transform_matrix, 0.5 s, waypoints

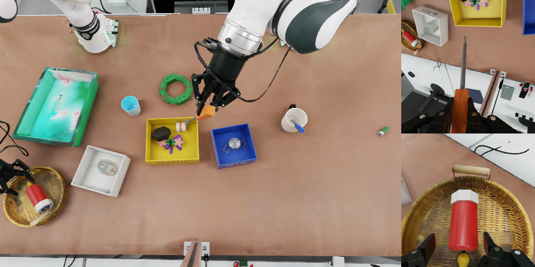R 755 -674 84, 45 46 -77, 72 -70 0, 72. L 599 33 459, 55 -39 -74, 11 91 -39, 21. Camera 860 33 1039, -32 -1 -95, 0 100 -1
right matrix: 0.536 0.716 0.447 0.755 0.552 -0.698 0.456 -0.674 0.639 0.002 -0.770 0.084; gripper: 0.072
left matrix: -0.831 0.108 0.546 0.599 -0.135 0.912 -0.386 0.033 -0.540 -0.395 -0.743 0.459; gripper: 0.021

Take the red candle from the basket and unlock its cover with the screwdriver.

right matrix: 0.550 0.698 0.459 0.767 0.533 -0.716 0.450 -0.671 0.643 -0.003 -0.766 0.082
left matrix: -0.831 0.108 0.546 0.599 -0.136 0.912 -0.386 0.033 -0.540 -0.395 -0.743 0.459; gripper: 0.000
